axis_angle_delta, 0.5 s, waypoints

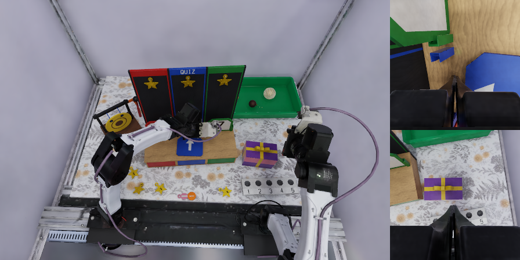R 228 -332 302, 81 -9 -58, -11 -99 0, 0. L 376 0 92, 35 -47 -81, -92 -3 -39, 0. Camera -148 -20 999, 51 1 -86, 4 -100 1

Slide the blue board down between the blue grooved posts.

right position: 0.0 0.0 0.0; rotation: 0.53 0.39 0.75 0.5
left position: -4.8 1.1 -0.6; rotation: 0.19 0.40 0.90 4.9
